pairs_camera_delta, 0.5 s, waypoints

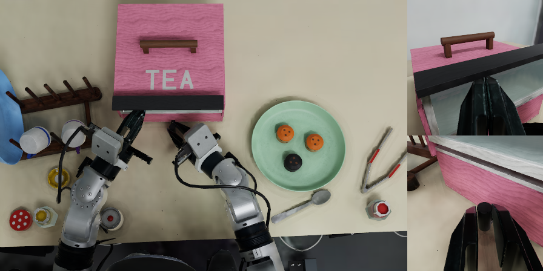R -60 -13 931, -66 -61 45, 74 -63 24, 13. L -113 -46 829, 52 -83 19, 85 51 -13, 0. Camera 930, 0 -27 -96

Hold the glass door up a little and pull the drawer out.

R: position x=+1 y=+62 z=-17 rotation rx=-0.3 ry=-0.5 rz=-1.1 grip=-13 | L: position x=+0 y=+1 z=+3 rotation rx=+0.0 ry=+0.2 rz=+0.0
